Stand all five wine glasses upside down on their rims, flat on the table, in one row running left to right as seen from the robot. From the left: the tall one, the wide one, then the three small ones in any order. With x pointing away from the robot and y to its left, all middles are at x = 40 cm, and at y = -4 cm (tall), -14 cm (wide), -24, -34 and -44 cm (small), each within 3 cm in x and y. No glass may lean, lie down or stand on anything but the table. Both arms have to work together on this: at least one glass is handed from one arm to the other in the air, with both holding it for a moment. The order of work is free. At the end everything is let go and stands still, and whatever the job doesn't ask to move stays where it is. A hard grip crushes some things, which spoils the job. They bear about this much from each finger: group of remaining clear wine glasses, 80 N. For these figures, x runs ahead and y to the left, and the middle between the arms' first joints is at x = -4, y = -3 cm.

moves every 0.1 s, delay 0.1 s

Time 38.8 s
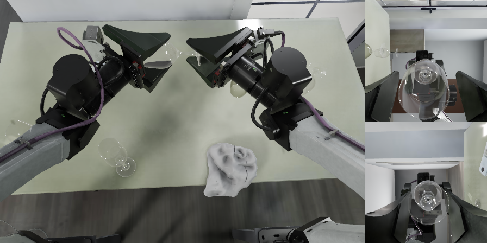C568 R505612336432504573502600497053 L495610334563500577499400501086

R502497501
R502497500 L498500497
R502498500 L496500495
R502498500 L487499485
R501498500 L479499475
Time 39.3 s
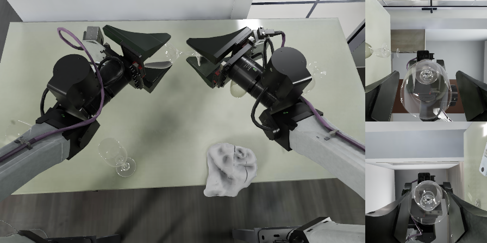C568 R505612336432504573502600497053 L495610334563500578499400501086

R504500504502501498490 L476499471500500507500
R508501508503502496490 L479500474498499514500
R526512528506506486490 L484502480496499527500
R545522548508511476490 L486508486492498538500
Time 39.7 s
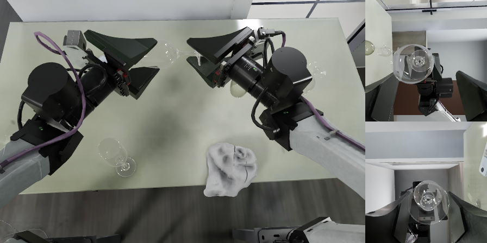C568 R507613338433504574504600498053 L488606326561505579508400500086

R567535567509513463490 L470507485491497547500
R577548574507513454490 L452510479490495553500
R585558569503509448490 L431520468488494557500
R588564561499506444490 L416526463486493559500
